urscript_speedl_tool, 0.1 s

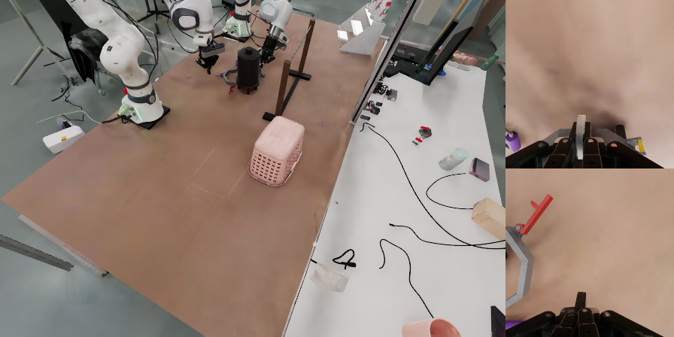R -197 725 1151, 0 100 0, -82 0 -57, 0. L 95 793 1347, -36 85 -39, 74 1 -68, 8. Camera 871, 5 81 58, 100 -6 0

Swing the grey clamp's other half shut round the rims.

speedl(in_tool([0.000, 0.000, 0.000, 0.00, 0.00, 0.00]), a=5) # right
rq_move(255) # right
speedl(in_tool([-0.035, 0.023, 0.049, 0.00, 0.00, 0.00]), a=5) # left
rq_move(255) # left
